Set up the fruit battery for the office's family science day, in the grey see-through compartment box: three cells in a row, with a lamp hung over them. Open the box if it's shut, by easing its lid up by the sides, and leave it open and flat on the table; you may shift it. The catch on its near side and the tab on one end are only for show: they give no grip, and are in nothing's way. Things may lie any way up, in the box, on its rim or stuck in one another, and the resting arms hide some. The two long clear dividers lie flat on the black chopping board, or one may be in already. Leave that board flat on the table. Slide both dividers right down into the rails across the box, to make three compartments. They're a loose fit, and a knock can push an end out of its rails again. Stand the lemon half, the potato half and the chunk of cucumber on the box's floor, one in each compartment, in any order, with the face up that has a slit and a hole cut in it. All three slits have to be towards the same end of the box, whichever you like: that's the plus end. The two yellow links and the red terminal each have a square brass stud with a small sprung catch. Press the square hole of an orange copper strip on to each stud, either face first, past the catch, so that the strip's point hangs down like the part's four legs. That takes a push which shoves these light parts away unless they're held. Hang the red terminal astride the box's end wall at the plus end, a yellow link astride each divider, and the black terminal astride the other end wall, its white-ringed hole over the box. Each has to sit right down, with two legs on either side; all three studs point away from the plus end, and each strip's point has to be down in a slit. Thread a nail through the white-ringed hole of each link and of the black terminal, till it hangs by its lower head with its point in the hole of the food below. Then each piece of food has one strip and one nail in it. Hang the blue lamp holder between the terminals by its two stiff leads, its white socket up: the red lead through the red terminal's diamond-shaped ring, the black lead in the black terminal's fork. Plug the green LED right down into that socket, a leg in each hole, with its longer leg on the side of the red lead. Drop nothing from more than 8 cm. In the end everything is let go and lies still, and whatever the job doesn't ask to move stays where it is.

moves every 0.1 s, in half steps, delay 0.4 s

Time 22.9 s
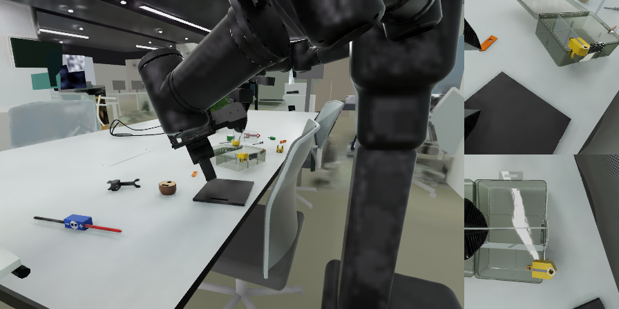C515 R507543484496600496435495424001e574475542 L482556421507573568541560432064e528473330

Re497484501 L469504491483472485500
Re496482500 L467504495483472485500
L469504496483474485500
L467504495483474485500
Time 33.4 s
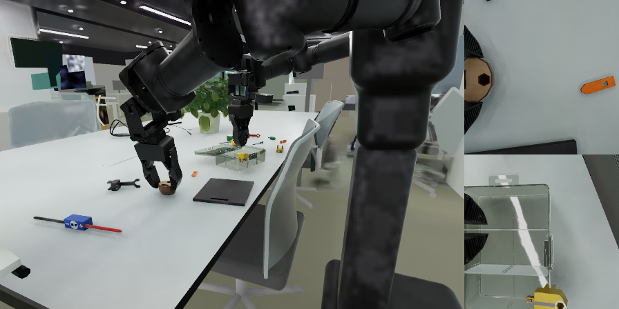C515 R508555489499600500432499426009e574475543 L456567414508596525595500470048e514476349

R529488554 L542464554502510501490
R520492532 L528476538502508501490
R519494534e530504517 L528480538502508501490
R525492544e539502519 L538480545500508500490
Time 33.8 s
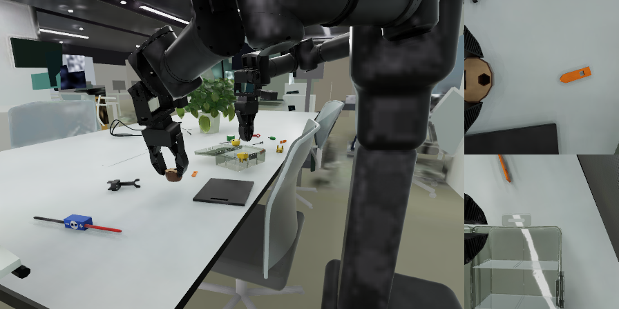C515 R514553501499600501432500427009e582473550 L461559420509597524594500467048e514473348

R530492557 L548476561500510500490
R519494534 L529484541502508501490
R519492534 L528486538502508501490e496508513
R525488544 L535488546500506500490
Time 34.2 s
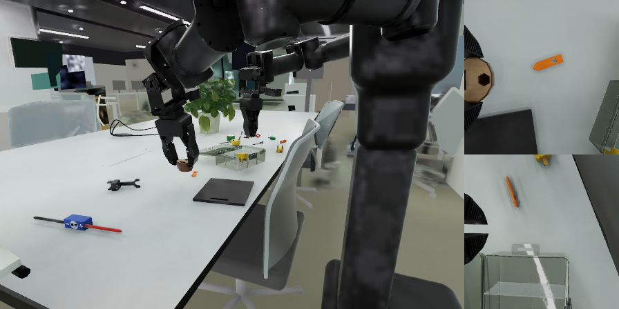C515 R519551510498600501432499426009e589472554 L467554428510597524592500462048e513471350

R527488558 L550486562503510499490
R516492535 L532490540502508501490
R518492536 L531492537500506500490
R524490545 L539492548500508500490
